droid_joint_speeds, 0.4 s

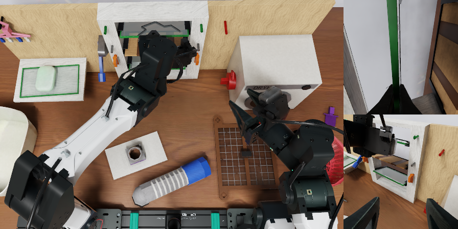R joints 3 36 34 -12 -30 -7, 263 -154 302, 82 54 -20, 55 -84 0, 48. L joints -34 95 72 -1 -34 76, 451 51 279, 94 3 -33, -33 -1 -94, 5. Camera 13 8 914, 33 0 -94, 0 -100 0

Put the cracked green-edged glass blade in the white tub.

[0.00, 0.00, 0.00, 0.00, 0.00, 0.00, 0.48, 0.03, 0.08, 0.39, -0.62, 0.13, -0.14, 1.00]
